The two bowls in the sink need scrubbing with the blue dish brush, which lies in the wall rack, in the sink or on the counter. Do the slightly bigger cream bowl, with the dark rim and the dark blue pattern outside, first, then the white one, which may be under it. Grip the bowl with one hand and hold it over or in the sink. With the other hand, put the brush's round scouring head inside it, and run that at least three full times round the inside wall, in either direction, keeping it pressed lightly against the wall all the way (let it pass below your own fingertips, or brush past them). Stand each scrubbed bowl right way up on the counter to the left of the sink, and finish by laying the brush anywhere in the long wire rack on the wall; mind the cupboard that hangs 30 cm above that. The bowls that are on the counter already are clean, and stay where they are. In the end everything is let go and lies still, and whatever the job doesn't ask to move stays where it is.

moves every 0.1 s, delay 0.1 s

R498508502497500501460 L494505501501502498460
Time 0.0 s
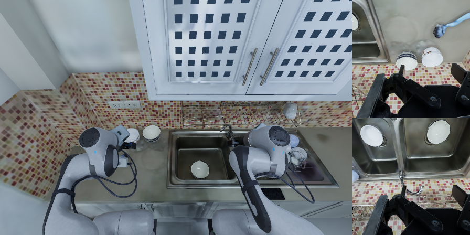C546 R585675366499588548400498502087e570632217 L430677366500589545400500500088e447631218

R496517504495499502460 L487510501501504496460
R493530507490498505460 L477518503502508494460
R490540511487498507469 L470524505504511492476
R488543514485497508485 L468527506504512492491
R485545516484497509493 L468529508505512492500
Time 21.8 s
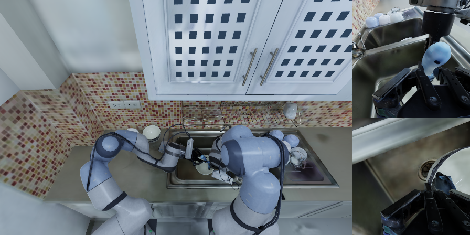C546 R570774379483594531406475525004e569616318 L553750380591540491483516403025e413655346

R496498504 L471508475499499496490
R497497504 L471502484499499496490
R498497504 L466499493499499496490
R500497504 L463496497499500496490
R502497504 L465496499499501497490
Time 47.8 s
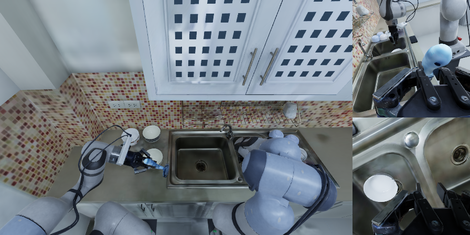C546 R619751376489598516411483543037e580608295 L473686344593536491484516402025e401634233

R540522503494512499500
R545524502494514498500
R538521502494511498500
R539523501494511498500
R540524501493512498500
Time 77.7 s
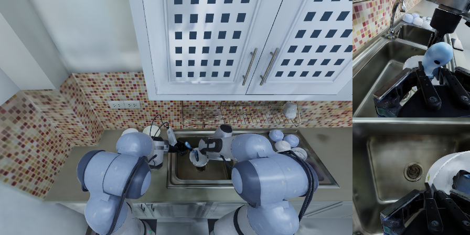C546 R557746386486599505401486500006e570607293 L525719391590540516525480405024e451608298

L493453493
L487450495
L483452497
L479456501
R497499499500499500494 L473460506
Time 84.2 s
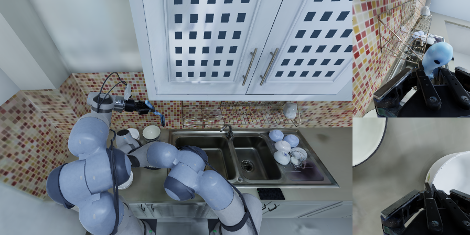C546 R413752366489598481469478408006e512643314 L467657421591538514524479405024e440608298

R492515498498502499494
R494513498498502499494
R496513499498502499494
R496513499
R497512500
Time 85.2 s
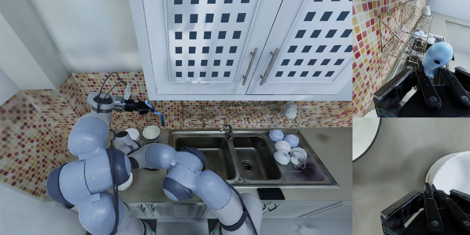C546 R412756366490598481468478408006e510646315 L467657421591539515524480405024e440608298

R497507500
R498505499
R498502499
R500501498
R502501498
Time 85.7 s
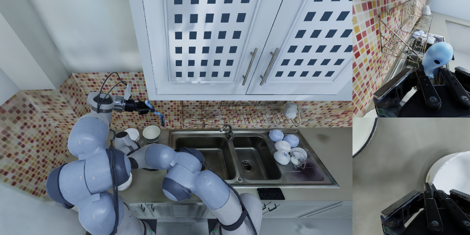C546 R411757366489597480467478408005e509648316 L467657421591539515524480405024e440608298

R502501499
R502501499
R502501499
R502501499
R502501499
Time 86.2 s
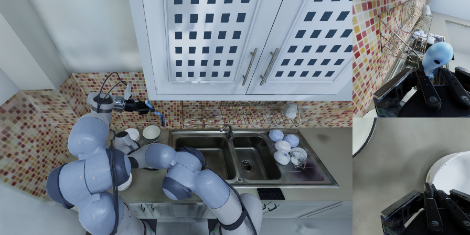C546 R411757366489597479466477409005e509648316 L467657421591539515524480405024e440608298

R502501499
hold
R502501499500499500532
R502501499500499500532
R502501499500499500532
R500500501500499500520
R500498501500499500507
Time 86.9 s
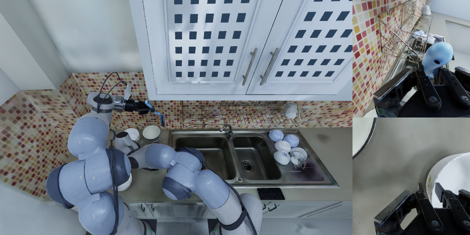C546 R411758365490597479466477409038e509648316 L467657421591539515524480405024e440608298

R499497501
R499497501
R499497501
R499497501
R499497501
R499497501
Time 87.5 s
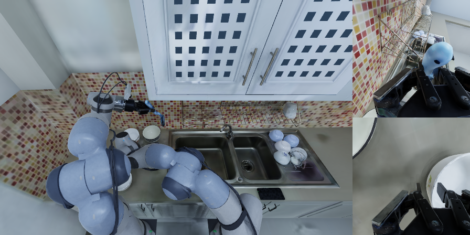C546 R411758366490597479467477408038e509648316 L467657421591539515524479405024e440608298

hold
R501493501
R502487502
R507474504500501502500 L498499501502500499490
R512462505500502503500 L495498502504500497490
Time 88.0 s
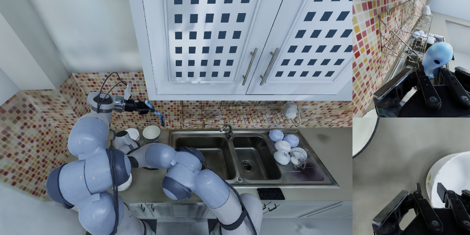C546 R411755367490597479467477408038e511646316 L467657421591539515524479405024e440608298

R513466503499501503500 L495497503504500497490
R526469497498502506500 L491494505508500494490
R535475492497504510500 L488491507512500490490
R540479489496505512500 L486491507513501489490
R546481486495507514500 L483494508514501489490
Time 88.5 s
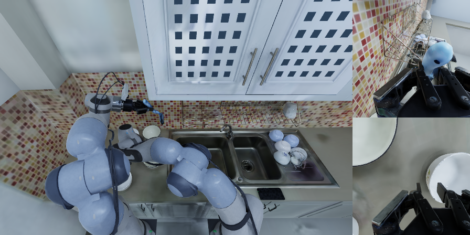C546 R418743370481596478468473409038e520636315 L463652421594529518523487404024e440608299

R550481484495508515500 L481497511515500490490
R553482484496509516500 L482500513516499491490
R543486485497507513500 L487504513512499494490
R544487485497508512500 L491505511513499495490
R544486485497509512500 L494503509514499495490
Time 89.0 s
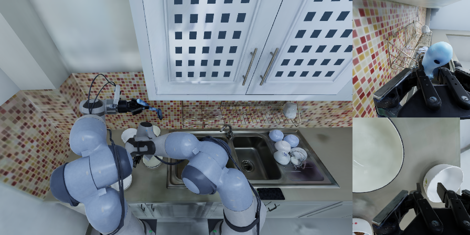C546 R434737368464590475468463413038e533623312 L459650422596517523523500403024e441609301

R546485486497510512500 L494501507516499494490
R540488488498509510500 L494501506514499494490
R543487489498510509500 L496501504515498494490
R544486488498511509500 L498501503516498495490
R548486488497512509500 L500499501518497494490
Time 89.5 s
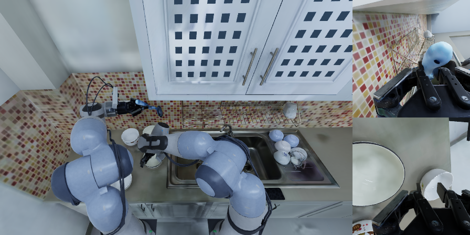C546 R447732366452584474466455418038e544615306 L458650422596509525524514404024e441609301

R541489490498511507500 L500497501515497494490
R543488490498511506500 L504495498516497494490
R544487489497512506500 L507493496517497495490
R548486488497512507500 L511492494519496495490
R541488489497511506500 L510492495516496495490
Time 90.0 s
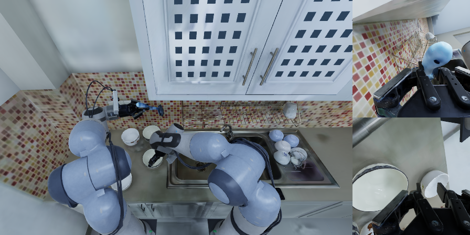C546 R460729364445580476461451422038e552610299 L460650421596503527525528407024e438608299

R544487489497511505500 L513492492517496495490
R545486489496512504500 L515493490518496496490
R548486489496513504500 L517494488520496497490
R540487490497511504500 L514495489516497498490
R542487490497512504500 L517496487516497499490
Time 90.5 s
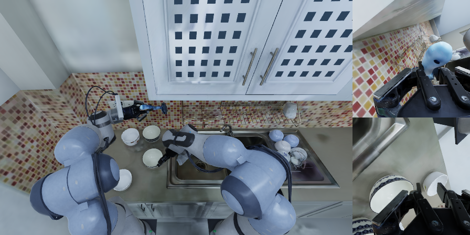C546 R477725363441578479455447428038e561607290 L467649417595495529529545415024e431607290

R543488490496513503500 L520497487517497500490
R548488490496514502500 L525499485519497501490e485501478
R540489491496513502500 L520499487516498501490
R541489490496513500500 L521499487516497501490
R544490490496514498500 L520500488517497502490
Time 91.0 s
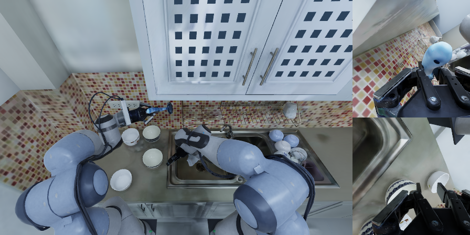C546 R491721362438577483448444435038e568605281 L478650412596492528527560425024e426608284

R550491490496514497500 L524501488519496502490
R542492490496512497500 L518500491516496501490
R544493491497512497500 L520500492515496501490
R546493491497513496500 L524501492516496502490
R550494492497514494500 L529501492518496502490
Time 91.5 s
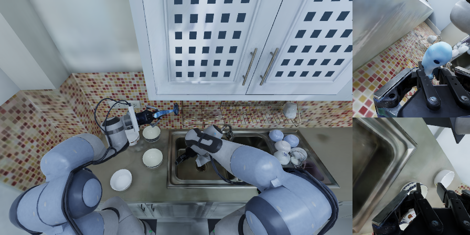C546 R504719362440579488439445443038e572605272 L487651407596492526523573435024e424608281

R542495492497512496500 L524501494515496501490
R542494492498512495500 L526502495514496502490
R544495493498513495500 L529503495515497503490
R549496494498514493500 L535503494517497503490
R539496494498512495500 L528503496514497502490
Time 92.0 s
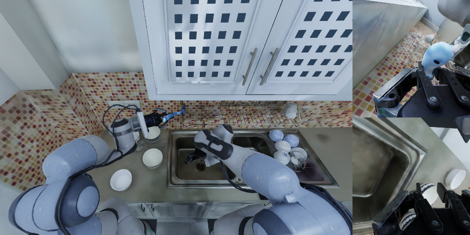C546 R522717363447585494427451452038e574606263 L502652403597494523517586451024e424608279

R540496494499512495500 L530505497514497502490
R542497495499513494500 L531506498515498503490
R547498496499514492500 L536506498516498504490
R538498495499512494500 L530506501513498503490
R538498496500512494500 L532507502513498504490
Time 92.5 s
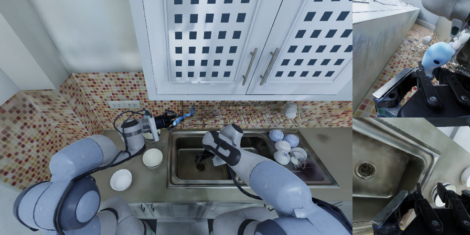C546 R537717364455589499418458461038e574608257 L514653399598496520511593464024e425607280

R540499497500513493500 L535510504514499505490
R545499499501514491500 L540512505515499506490
R536499498501512493500 L534512508512499505490
R537500499502512493500 L536514511513499506490
R539501500502513492500 L539516514514499507490
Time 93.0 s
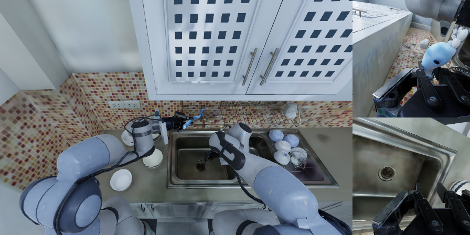C546 R551716366464593503410467470038e572609253 L527654394599499515505598479024e427607281

R545502502503514490500 L545517515515500508490
R536502502503512492500 L539516516512499506490
R536502503504512491500 L541517519512500507490
R538503505505512490500 L543519520513500507490
R543503506506513489500 L548519521514501508490
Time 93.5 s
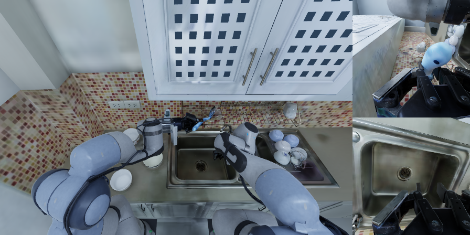C546 R567716368477597509404479481038e568609252 L541656393599505511496600494024e434606285

R534503504505511491500 L541518521512500507490
R534503504505511491500 L543519521512501507490
R535503505505511491500 L545520522513502507490
R539504506505512490500 L549521522514502508490
R531504504505510492500 L542521522512501507490
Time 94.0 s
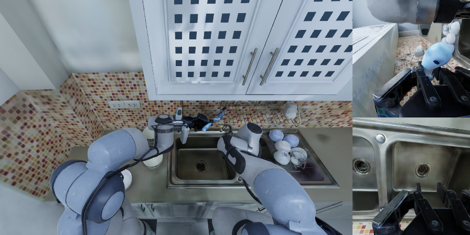C546 R583716371492598516401493492038e565609252 L558658393599513507486598511024e444606290

R524505504504509494500 L545522522512502507490
R518505503503508495500 L546523522513503508490
R517505504503507496500 L550524523514503508490
R513506503503506497500 L542524522511503508490
R508506503502505498500 L544526523511504509490
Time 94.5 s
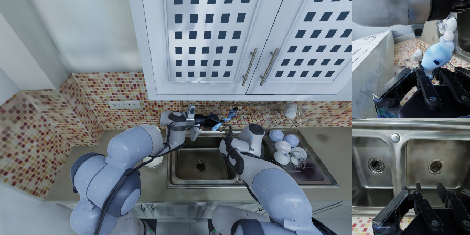C546 R590716372499598518400499497038e563609253 L573660394598520504480595525024e455608295

R504507502502504499500 L545528525512505510490
R502507502501504499500 L549529526514506510490
R501506501501503500500 L542528525512504509490
R501506501501503500500 L544530525512505509490
R501505501 L546531525512506510490
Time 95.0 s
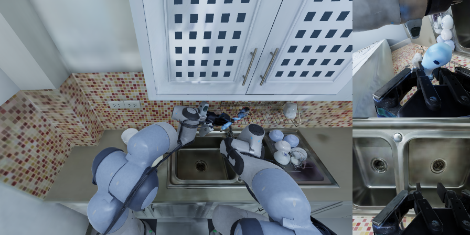C546 R590717373500598519400500499037e562609253 L587662397596528500474588539024e467611299

R501504500 L549532526513507511490
L542531525511505509490e542526528
L543533528510505510490e543530530
Re495501500 L544534531510505510490
Re495501500 L543534535509506510490
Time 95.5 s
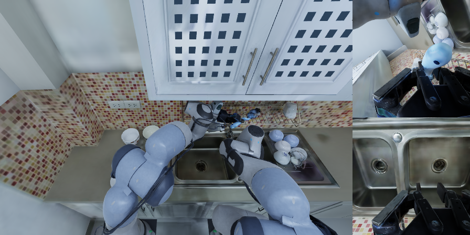C546 R591718373500598519400500500037e562609254 L600664400593538498469579553024e477617304

L537536546507504508490
R498499501 L532539555505504507490
R497499501 L523540554503503505490
R497499501 L515542554500503504490
R498499501 L509541550499503503490
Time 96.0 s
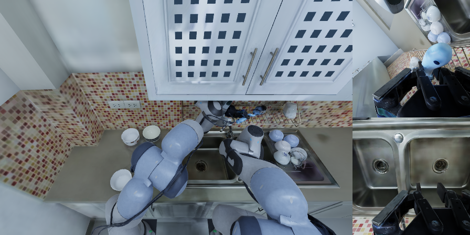C546 R591718373501598519400501500037e562609254 L611667413590544499466571562024e488628313

R498499501 L505540544498502503490
R498499501 L503538539497502502490
R499499501 L502535529497502502490
L501536524497503502490
L500537520497503502490
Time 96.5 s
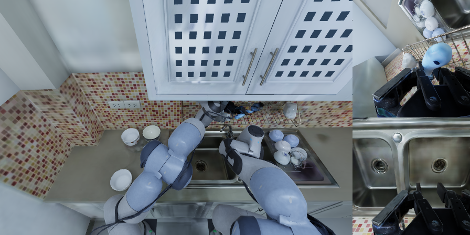C546 R591718373500598519400500500037e561609254 L612670422590545499466570562024e492636320

L499538519497502502490
L498538518496502501490
L498538518496502501490
L498538517496502501490
L498538516496502501490
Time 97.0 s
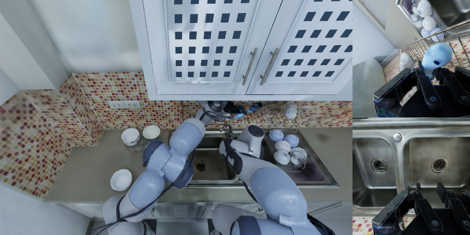C546 R591718373500598519400500500037e561609254 L612673425589545500465570563024e493638323

L499536514496502501490
L498534512496502500490
L498532511496502500490
L497530510496502500490
L497529510496502500490
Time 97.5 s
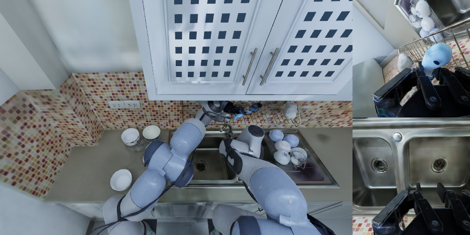C546 R591718373500598520400500500037e561609254 L612675425589546499465570563024e493641325

L497529510496502500490
L498528510496502500490
L500524508
L503516505
L504507501
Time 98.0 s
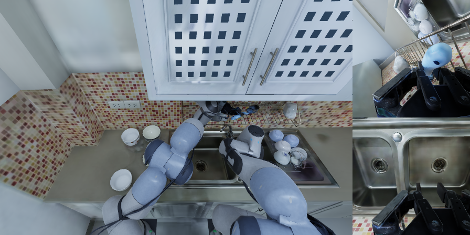C546 R591718373500598520400500500037e561609254 L611682428589546496465572561024e493644327

L504500498
L501496497
L499496498
L498498498
L497499498
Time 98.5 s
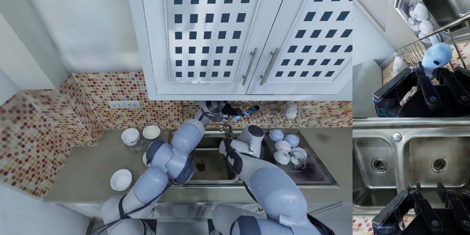C546 R591718373500598520400500500037e561609254 L612682428589545496466572561024e494646328

L497499498
L497499498
L497499498
L497500498
L497500498
L498501498
L499501498
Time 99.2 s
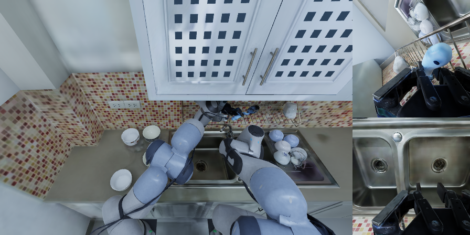C546 R591718373500598520400500500037e561609254 L612682428589545496466572561024e494645328

L500501498
hold
hold
hold
hold
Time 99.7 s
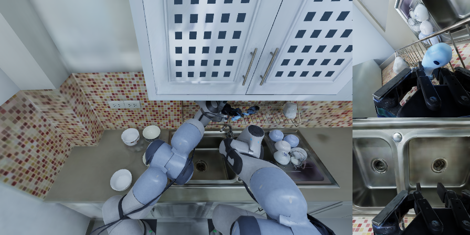C546 R591718373500598519400500500037e561609254 L612682428589546496466572560024e494644327

hold
L500500501501500500522
L500500501501500500522
L500500501501500500522
L501500501501500500513
hold
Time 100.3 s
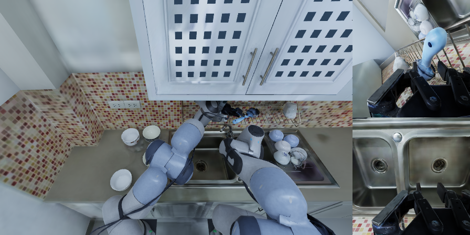C546 R591718373500598519400500500037e561609254 L611682428589546496466572560046e494644327

hold
hold
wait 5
L494498501
L488495501
L478490495
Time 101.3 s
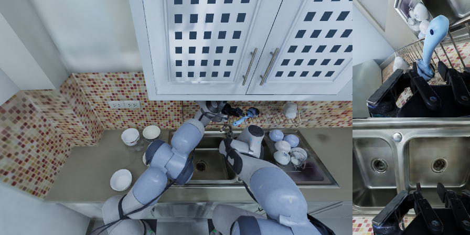C546 R591718373500598519400500500037e561609254 L611681428589546496466571561046e493643327

L469485487
L473487485
L478490474
L485496468
L490500465
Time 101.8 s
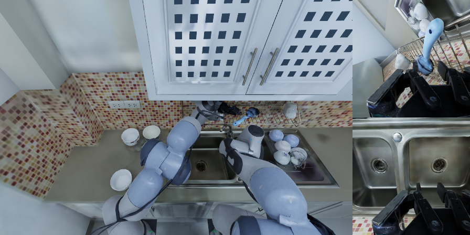C546 R591718373500598519400500500037e561609254 L604677425589545497466571561046e490636323

L492502469
L492501473
L492501481
L492500485
L493500487
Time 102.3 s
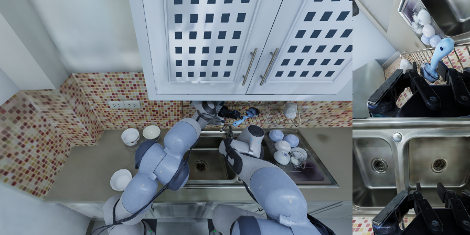C546 R591718373500598519400500500037e561609254 L603677417589545496466572561046e488629317

L494500487
L496500486
L496500485
L496499487
L496499490
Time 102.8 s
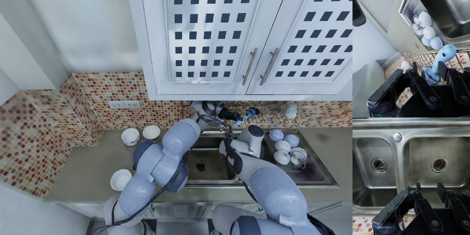C546 R591718373500598519400500500037e561609254 L603677414589545496466572561046e487627315

L496498493
L497499495
L497499496
L498499497
L498499497
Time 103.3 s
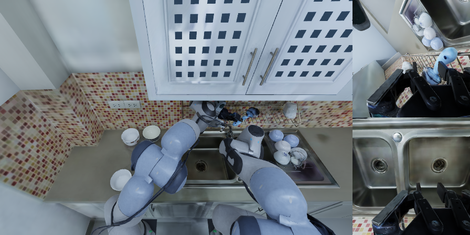C546 R591718373500598519400500500037e561609254 L602677413589545496466572561046e486626314

L499500498
hold
hold
hold
hold
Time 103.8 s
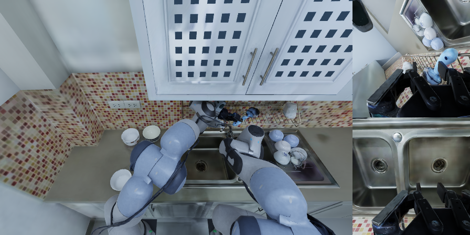C546 R591718373500598519400500500037e561609254 L602677412589545496466572561046e485625313

hold
hold
hold
L493499499
L486498497
L471497494
